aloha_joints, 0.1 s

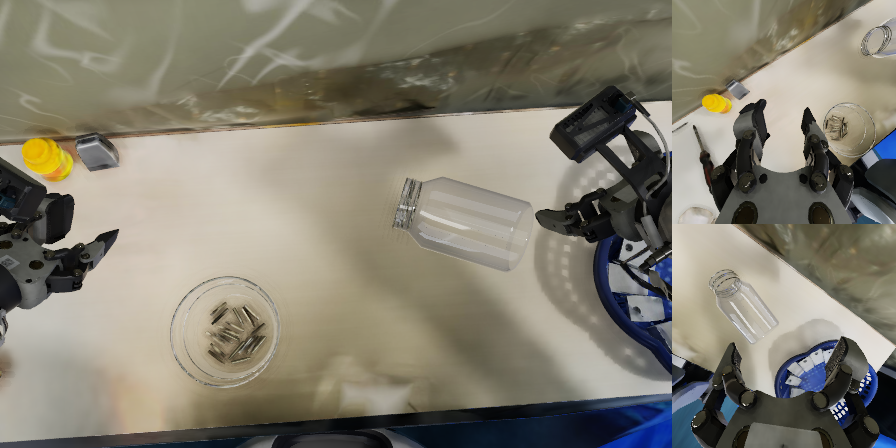R joints -52 -33 76 -119 -25 -3 87, 444 -266 191, 49 26 -83, 60 -80 11, 121. L joints 88 -68 -115 -132 34 -22 -84, 389 278 178, 66 -41 -63, -50 -87 4, 45. Camera 233 3 797, 25 0 -97, 1 -100 0
[1.544, -1.182, -2.000, -2.310, 0.589, -0.388, -1.464, 0.38, -0.915, -0.581, 1.325, -2.084, -0.445, -0.046, 1.512, 1.00]

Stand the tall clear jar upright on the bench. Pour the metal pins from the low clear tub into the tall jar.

[1.549, -1.022, -1.904, -2.320, 0.500, -0.278, -1.504, 0.37, -0.558, -0.552, 0.927, -2.013, -0.349, -0.039, 1.528, 1.00]
